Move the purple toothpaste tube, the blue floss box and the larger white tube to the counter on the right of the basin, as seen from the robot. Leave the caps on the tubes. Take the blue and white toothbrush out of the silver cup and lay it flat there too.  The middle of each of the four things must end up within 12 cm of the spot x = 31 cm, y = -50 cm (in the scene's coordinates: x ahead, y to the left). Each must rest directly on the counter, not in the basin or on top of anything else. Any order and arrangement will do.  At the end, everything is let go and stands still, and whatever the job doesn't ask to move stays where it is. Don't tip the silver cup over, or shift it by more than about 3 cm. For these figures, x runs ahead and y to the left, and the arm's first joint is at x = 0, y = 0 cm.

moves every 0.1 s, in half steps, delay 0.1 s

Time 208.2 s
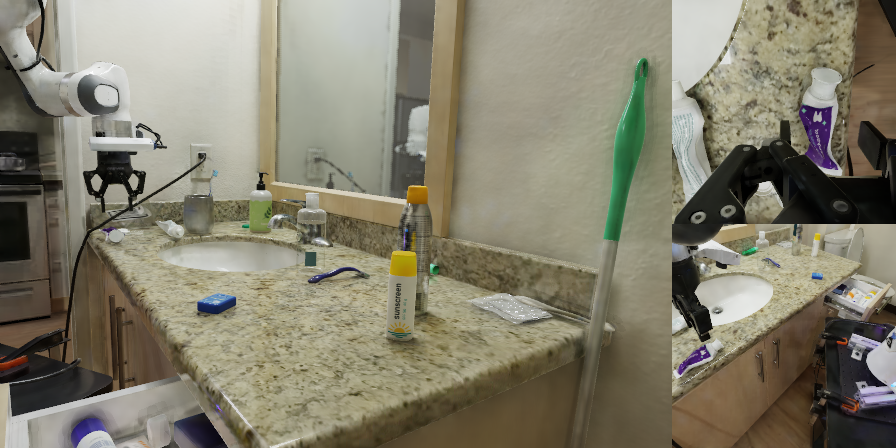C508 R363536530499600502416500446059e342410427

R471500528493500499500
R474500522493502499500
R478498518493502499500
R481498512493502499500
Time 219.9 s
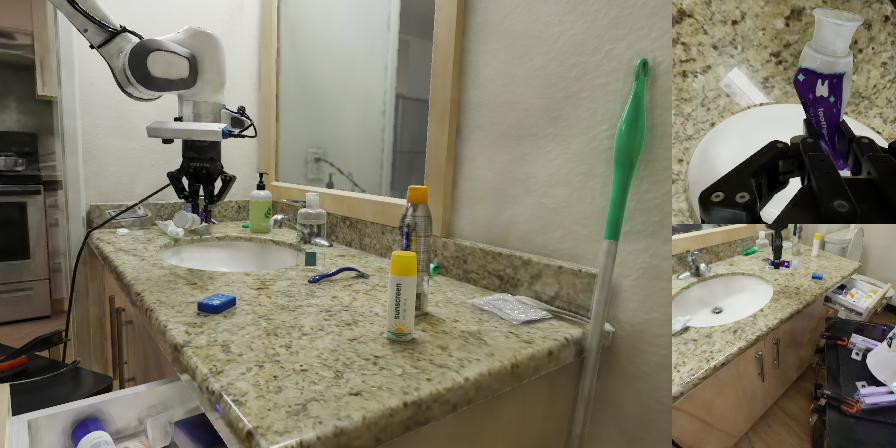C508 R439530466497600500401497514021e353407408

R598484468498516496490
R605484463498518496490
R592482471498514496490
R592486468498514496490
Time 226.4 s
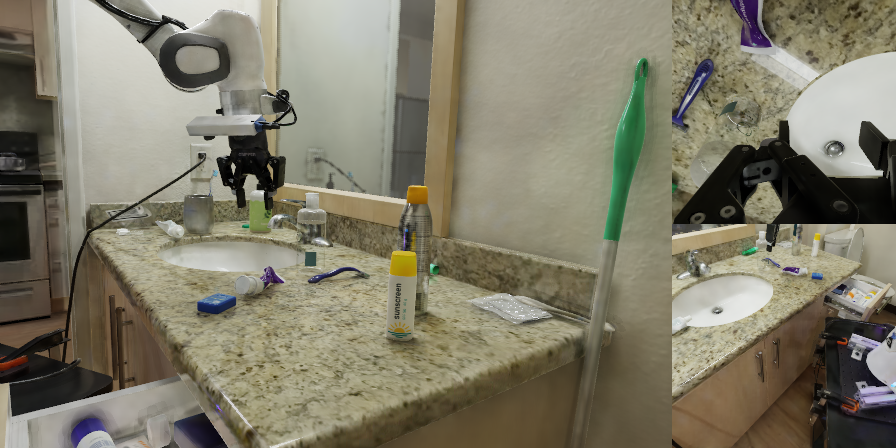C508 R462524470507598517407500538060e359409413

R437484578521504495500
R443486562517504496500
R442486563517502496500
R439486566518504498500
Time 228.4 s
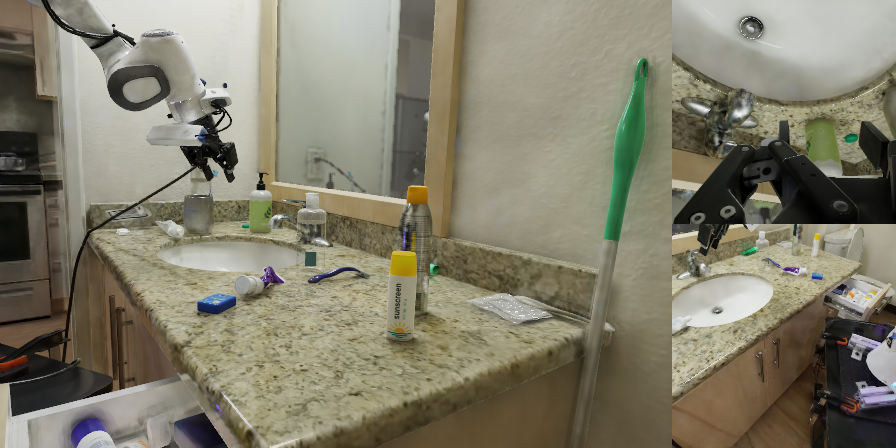C508 R430513526520583552408498539060e349408418

R458500572514502494500
R464500562511500494500
R467500568512500492500
R468498573514500494500
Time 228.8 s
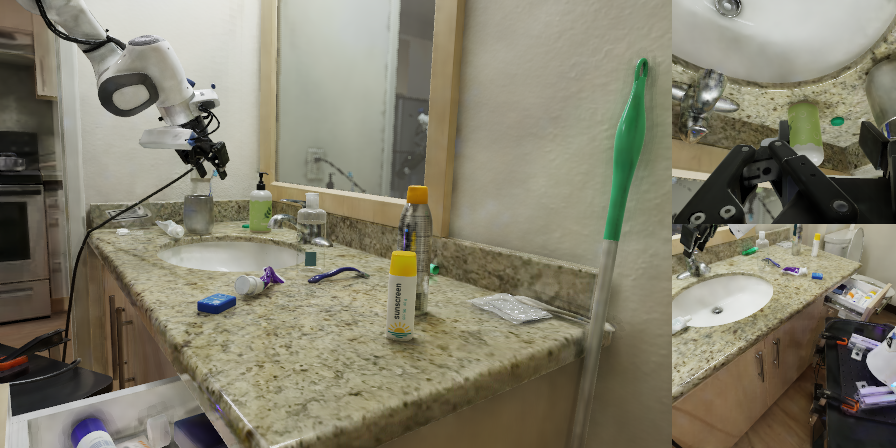C508 R423512536523579557408497540060e349409421

R465496582515500492500
R472498569511500494500
R472500572512500492500
R472498575512500492500
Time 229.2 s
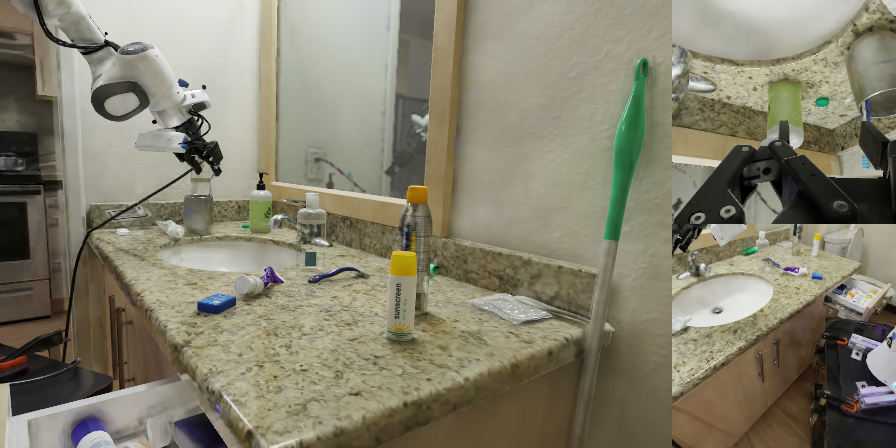C508 R417510546525574563408496540060e348410426

R468496582514500491500
R476500570510500493500
R481502562507500495500
R489504553
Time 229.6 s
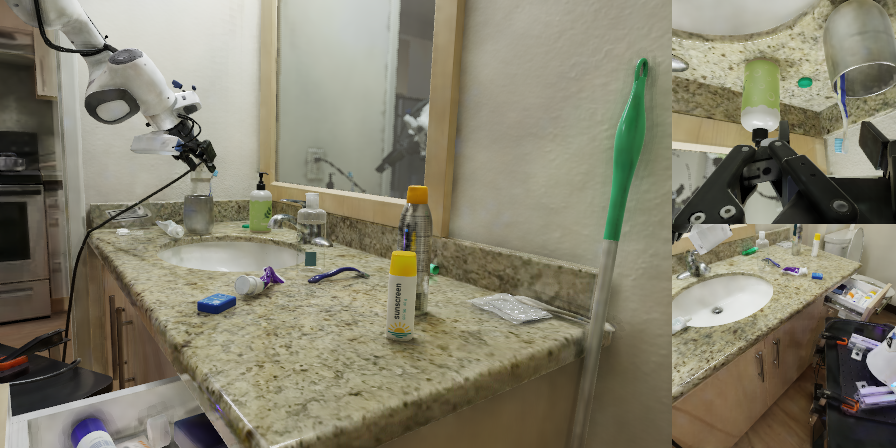C508 R412508556526569567408496539060e349412431

R491502546
R489500541
R489502536501502499500
R490504529
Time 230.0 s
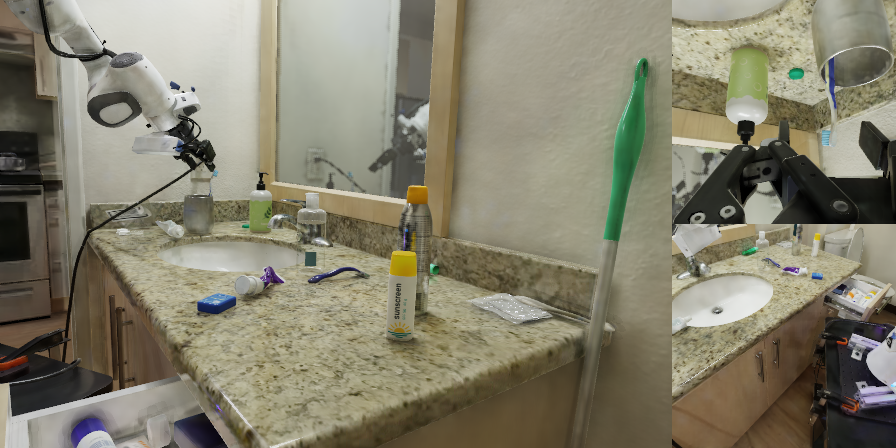C508 R409508562526568568408496539060e348414435

R494504524
R499504521
R497504521
R495504520
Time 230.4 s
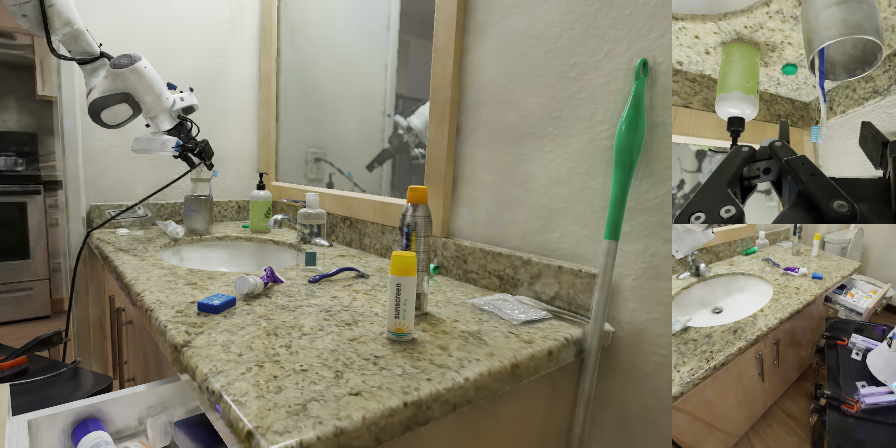C508 R408507566527567569408496539060e347415437

R495504517
R498506511
R502506507
R503508503
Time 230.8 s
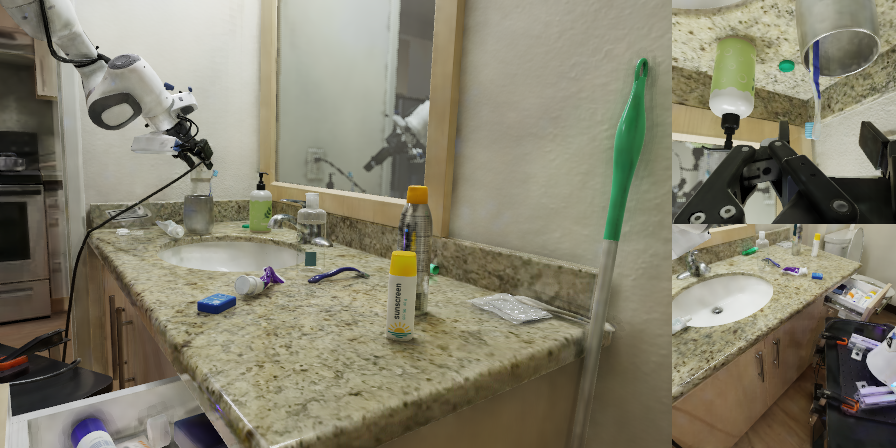C508 R407507568527567569408497539060e345416438

R503506503
R503508503
R502508504
R500508503
R500508503
R500506503
R500506503
R500506503
R500508503
R501508501
R501508501
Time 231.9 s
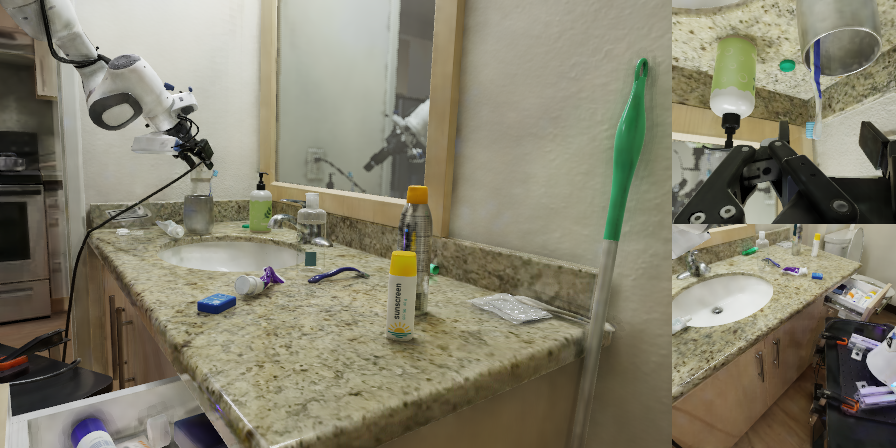C508 R407507568527567569408497540060e345416438

R501506501
R501504501
R501504501
R506522520499500499476
R508538532499500499476
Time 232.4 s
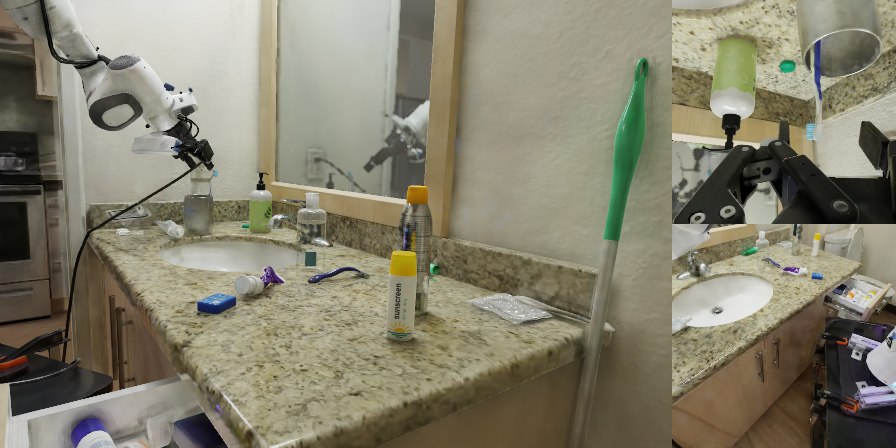C508 R407507568527567569408497540057e346417440

R511542535499498499479
R514544538501498499488
R518540536
R521532530
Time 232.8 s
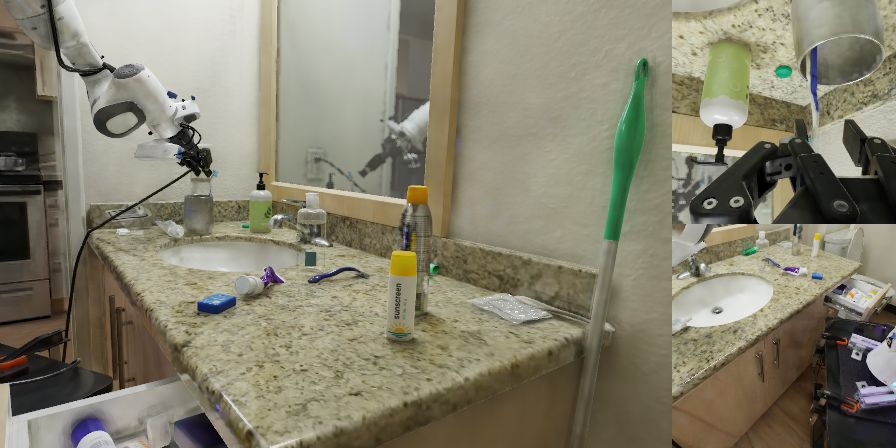C508 R407513572527568569408496539036e347419443

R518528528
R514522524
R509514517
R508512515
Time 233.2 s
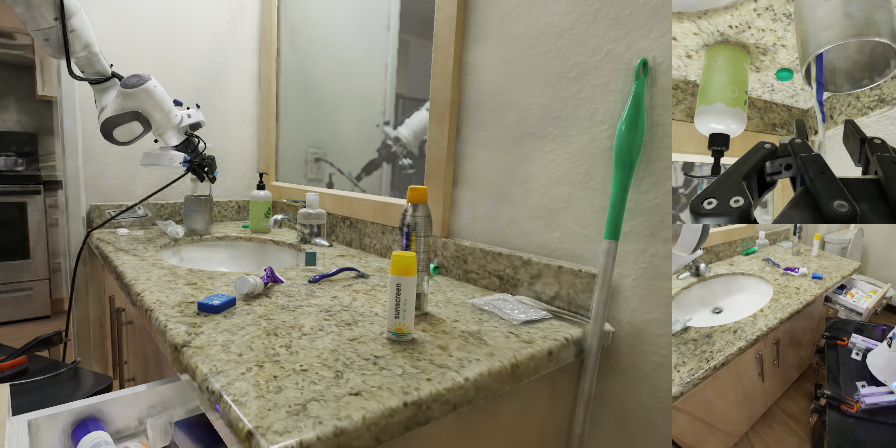C508 R409517575527568569408496539036e351423447

R509512514
R511514515
R511516515
R510512512
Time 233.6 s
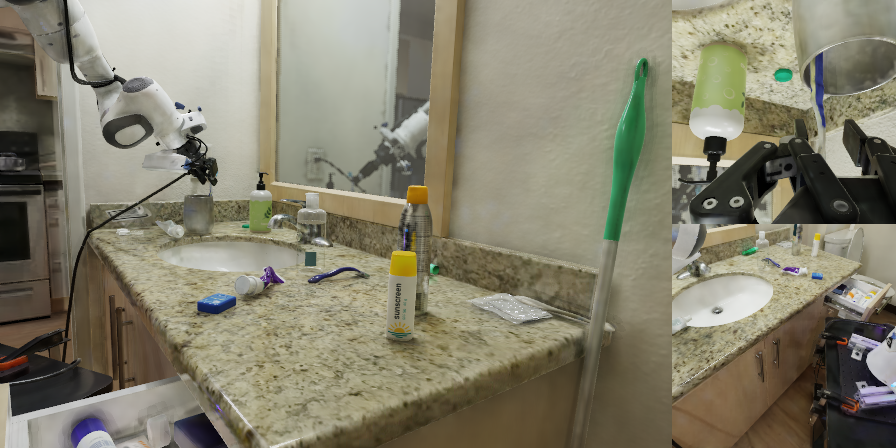C508 R409518577526567569408496539036e352424448

R509508508
R506504505
R506502503
R504502501
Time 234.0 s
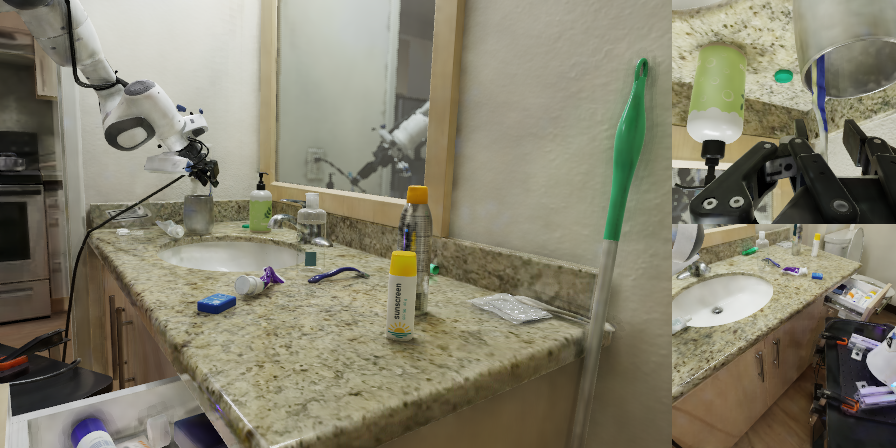C508 R410519578527567569408496539036e352425450

R504502501
R506502500
R506502500
R506502500
R504502501
R504502501
R504502501
R504502501
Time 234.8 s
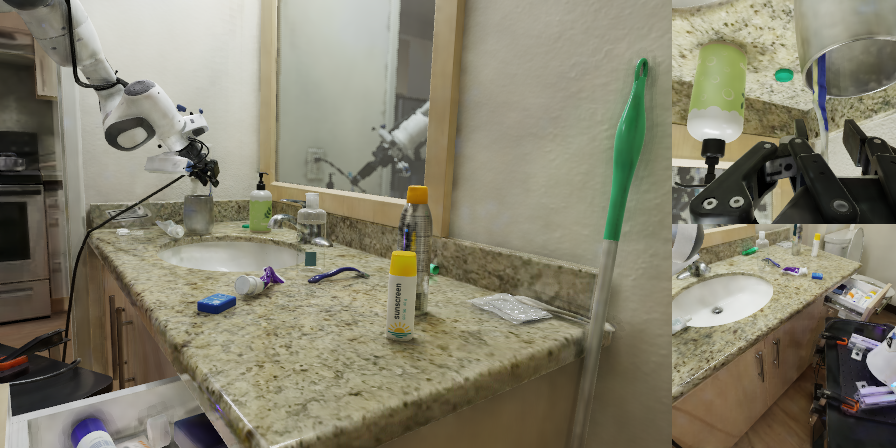C508 R410519578527567569408496539036e352425450

R503502500
hold
hold
hold
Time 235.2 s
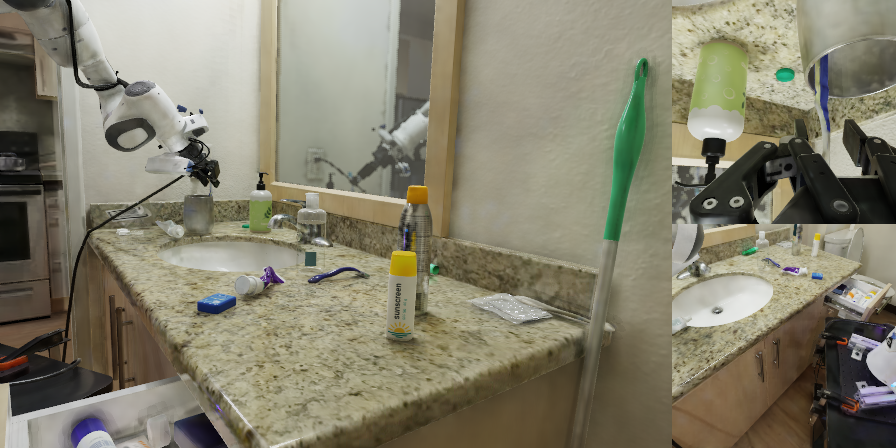C508 R410520578527567569408497539036e353426450

hold
R500500500499500499464
R500500500500500500464
R500500500500500500467
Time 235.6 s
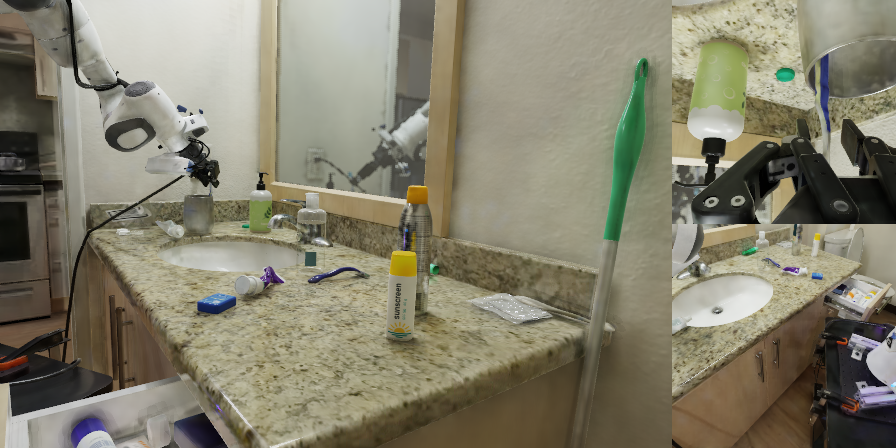C508 R410520578527567569408498539028e353426450

R500500500500500500476
R500500500500500500485
R500500500499500501493
R500500500499502501493
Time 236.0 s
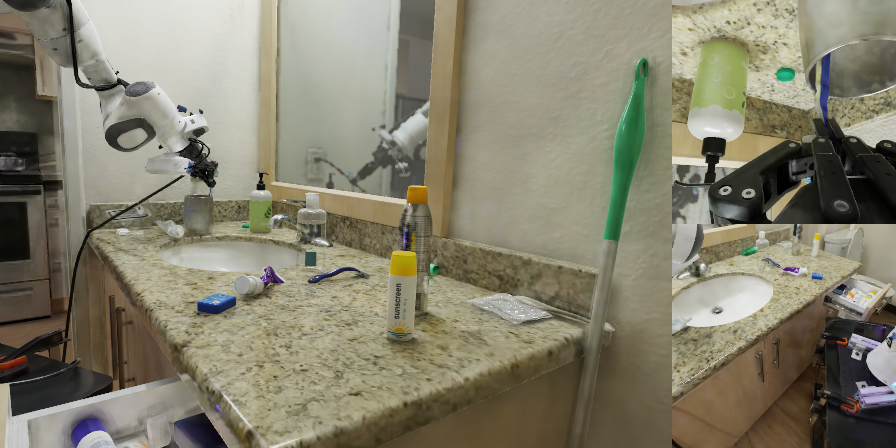C508 R410519578527567569408498538007e352426450

R491454498499500501493
R480408495
R472366495
R466336490
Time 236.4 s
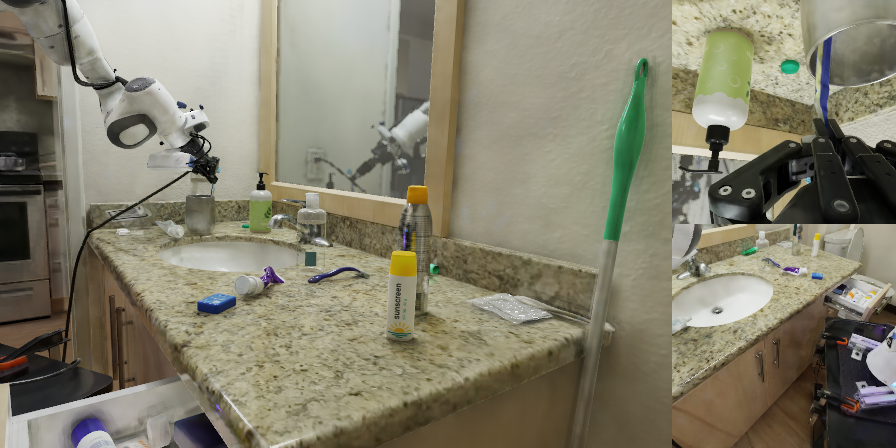C508 R411511580529566569408501538007e347424449

R471332479496502510493
R483342465492502512493
R506374429481504515493
R523400399474504519493
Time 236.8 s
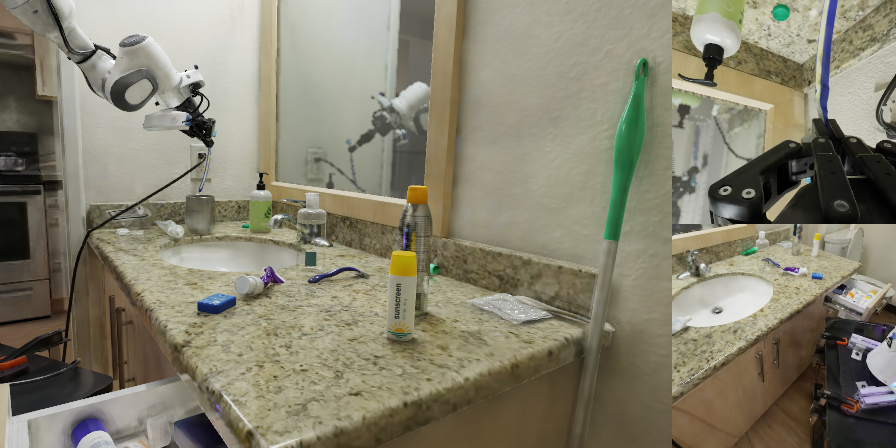C508 R408485581528566569407501537007e339417440

R535450383471506520493
R538488377474506519493
R531520378475504518493
R513534403481504515493
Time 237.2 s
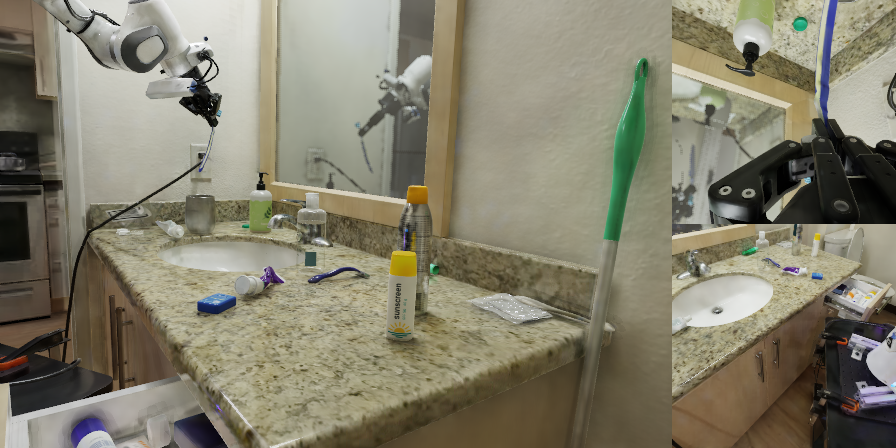C508 R416477568526575561407501538007e341411431

R510540406481504515493
R512540402481502515493
R520542390479502516493
R515532405484502515493
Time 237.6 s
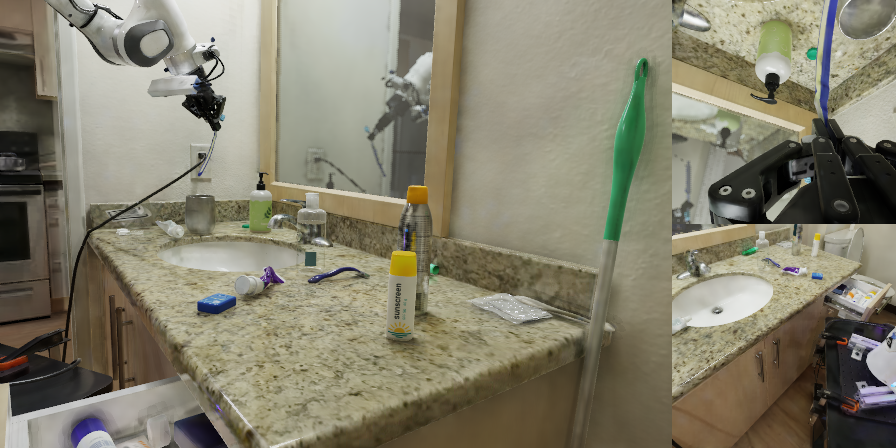C508 R420481558524580555408501538007e343410426

R517532402481502515493
R517534396481500515493
R524538389478500515493
R517532404482500513493
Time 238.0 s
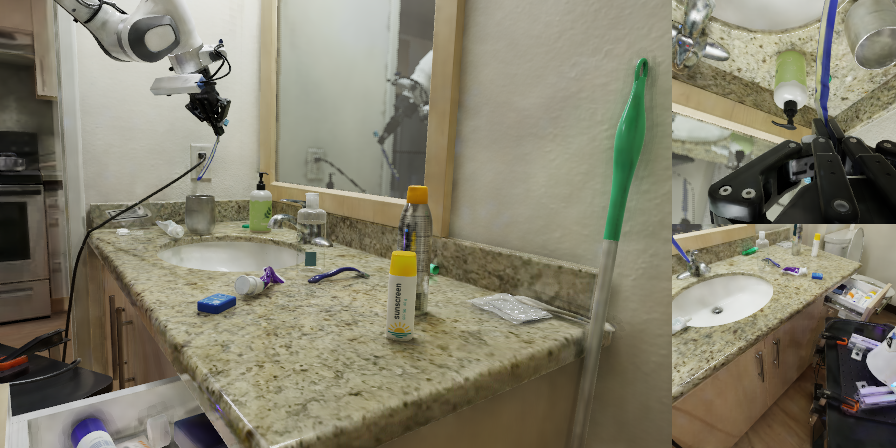C508 R424484549521584550408500539007e345408422

R517532402482500513493
R516534397482500513493
R521538389479500514493
R515532405482500513493
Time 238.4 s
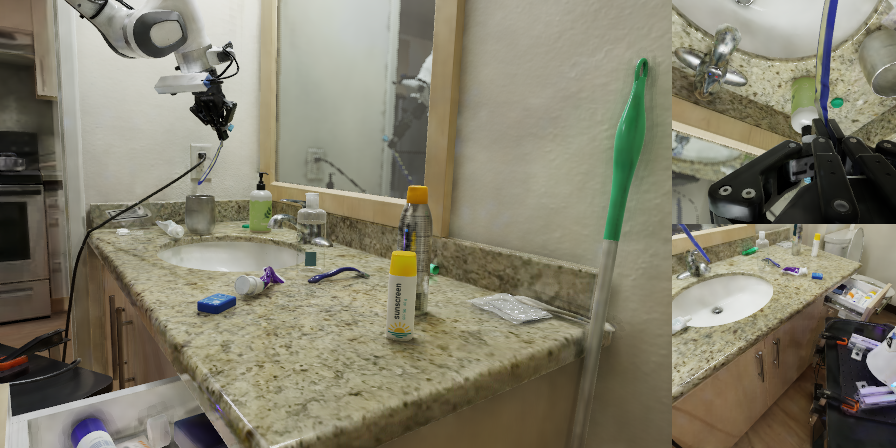C508 R430488537518589543408500539007e347408418

R514532402482500513493
R516532400481500512493
R521538389479500514493
R513532406482500513493
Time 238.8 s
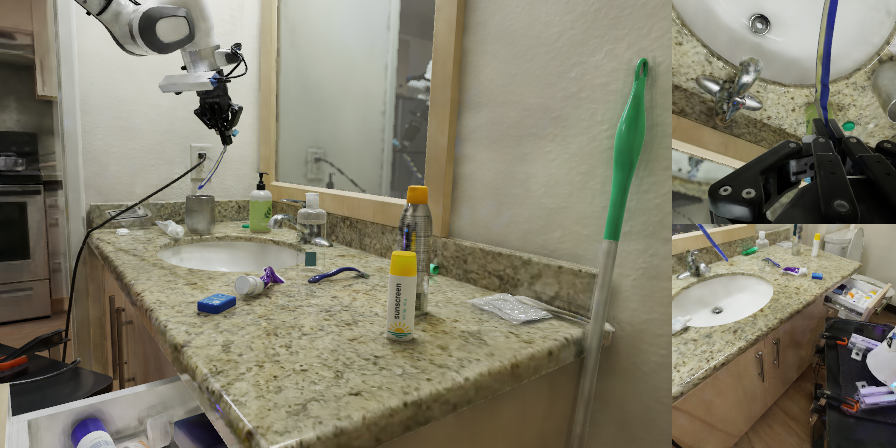C508 R435491528516592537408500539007e348407416

R516532403482500513493
R516532400481500512493
R520536390479500514493
R513530406483502512493
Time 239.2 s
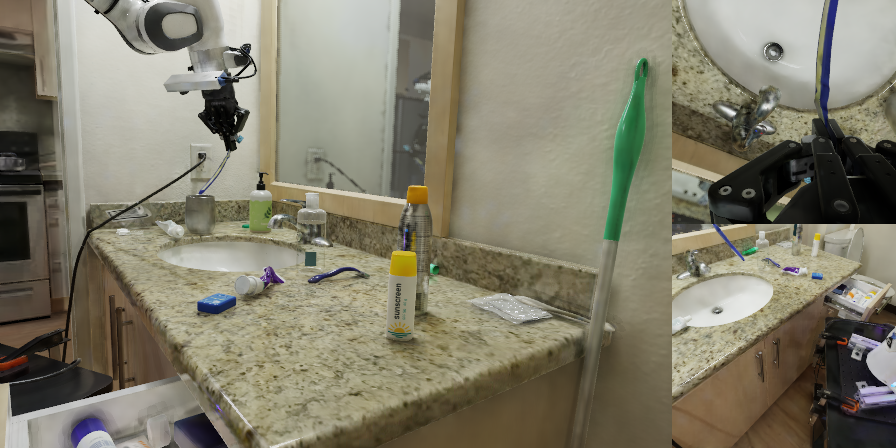C508 R440495516512595529408500538007e350407414

R515532405482502513493
R516534400481502512493
R521538392478502512493
R518532407482502511493
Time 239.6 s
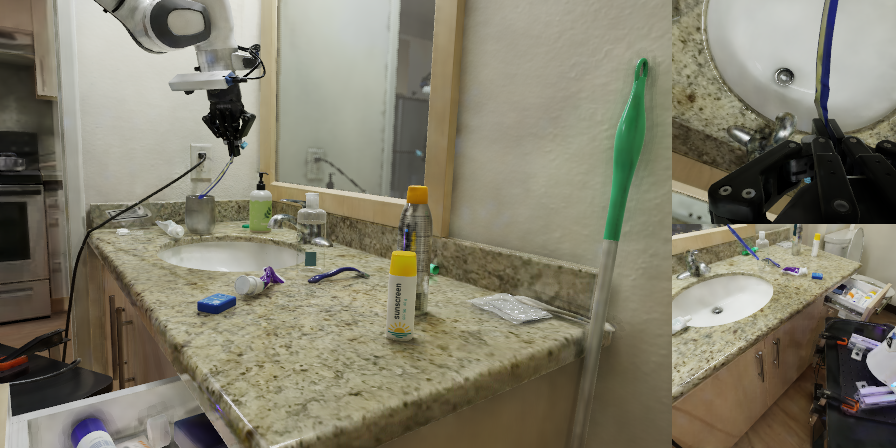C508 R444498507509597524408500538007e351407414

R520534407479502511493
R522538403478502512493
R530542394475502512493
R525534411478504509493
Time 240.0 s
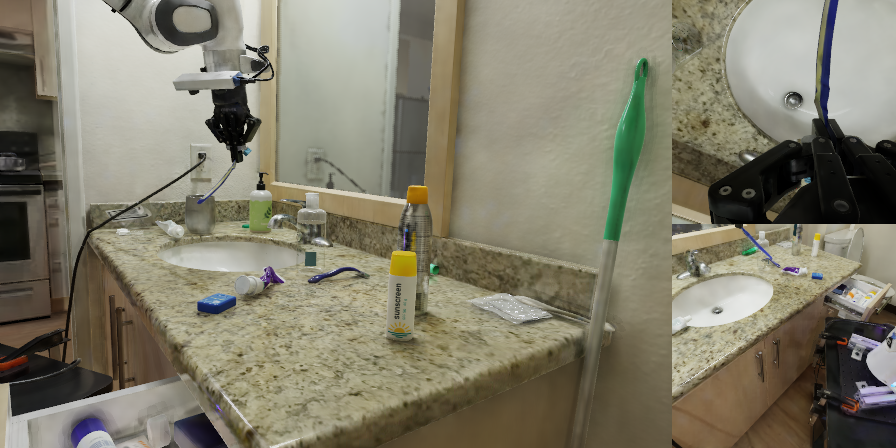C508 R448502495505598517407498537007e352407414

R528530411478504509493
R529530410478504509493
R534532398475504509493
R528526414478504509493
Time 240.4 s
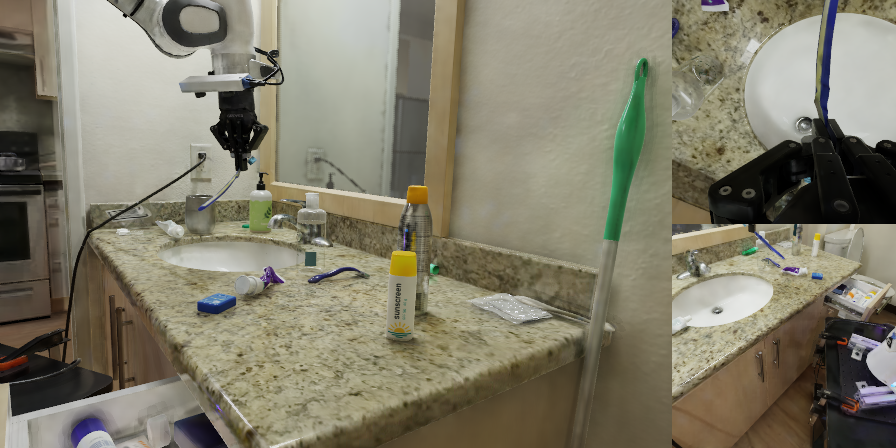C508 R453506484503600510407499537007e353408416

R528526411478504509493
R527528408476504511493
R533530400475506512493
R526524415479506511493
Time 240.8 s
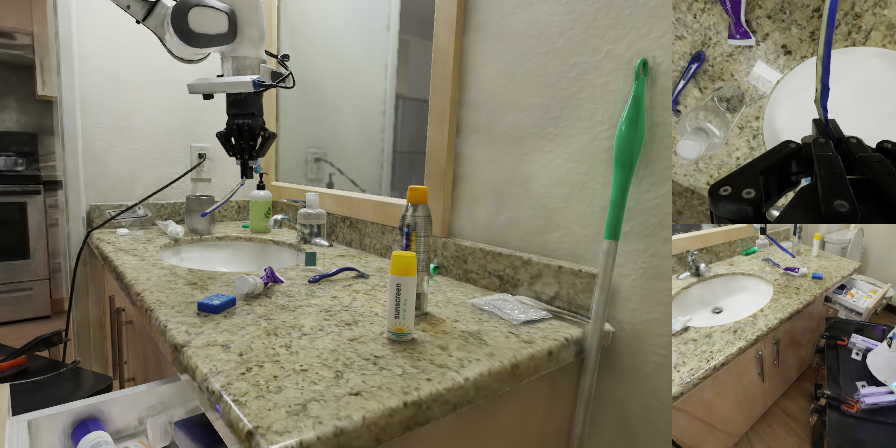C508 R458510473500600501407500537007e355410420

R528524414479506511493
R528524411479506511493
R530528403478506512493
R524522418482506511493
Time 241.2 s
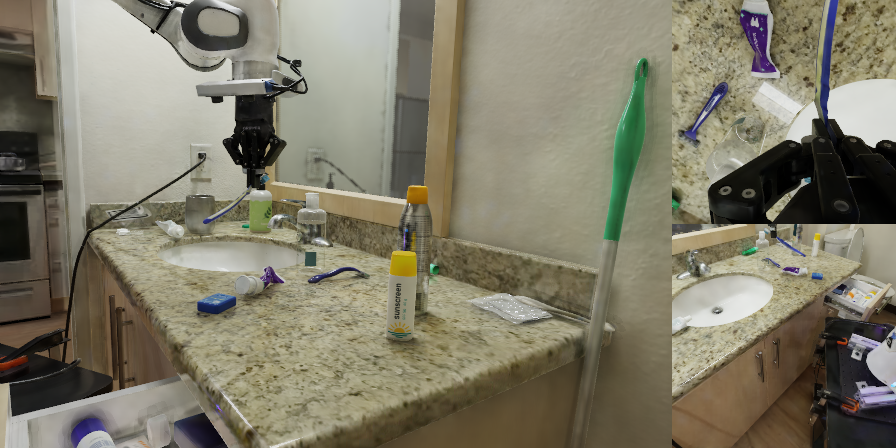C508 R463513463498600493407500536007e357412425

R525522417482506511493
R526522415481506512493
R530524405478506512493
R522518423482508511493
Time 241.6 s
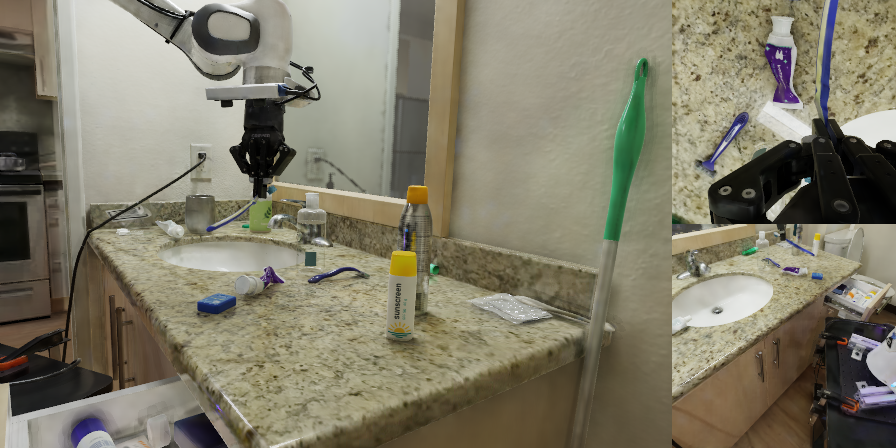C508 R468517453495599487407500536007e361414428

R524520421482508511493
R524520418481506512493
R529522410478506512493
R521516424482506511493
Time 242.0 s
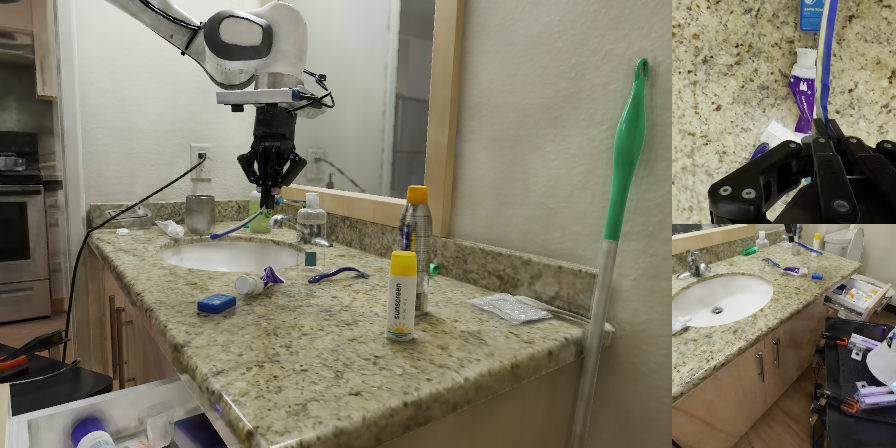C508 R473521442492597479407500536007e366419433

R522520423481508509493
R524524421479508511493
R528528411478506512493
R521522424482506511493
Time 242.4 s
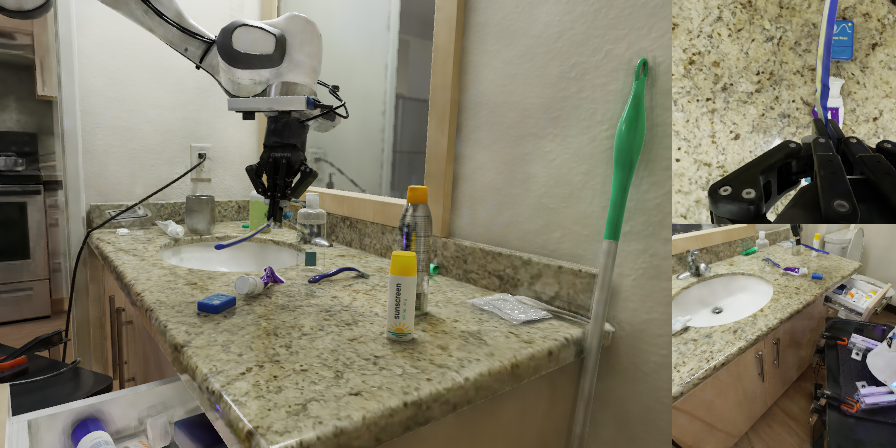C508 R478525432489595472407500536007e371423436

R517536431481506509493
R513548441482508508493
R512562443481508509493
R509548454483506506493
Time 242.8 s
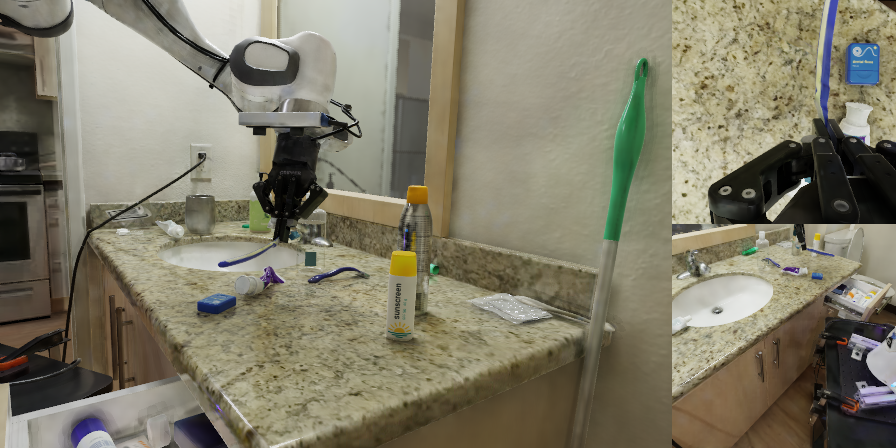C508 R481533424485593466407499536007e377429439

R508550464489506503493
R509548476493506502493
R505544483496506499493
R504538484499506499493
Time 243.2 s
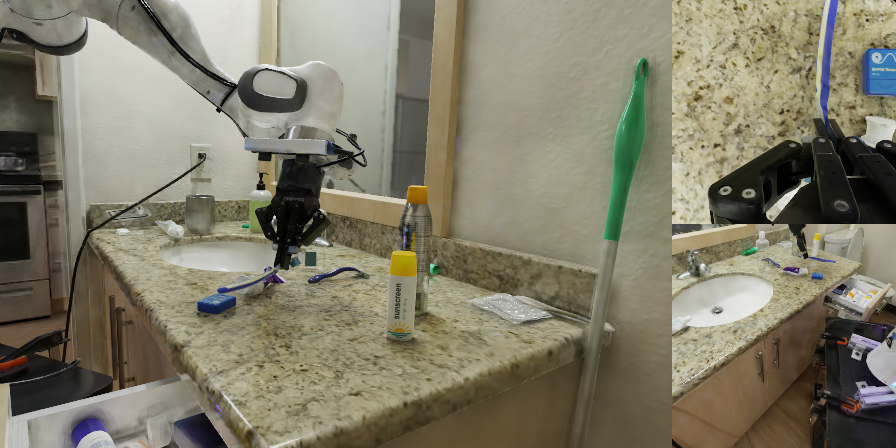C508 R481541421483591462407498536007e381434442

R504532484499506499493
R501524484499506499493
R501518484499508499493
R499508486499508499493
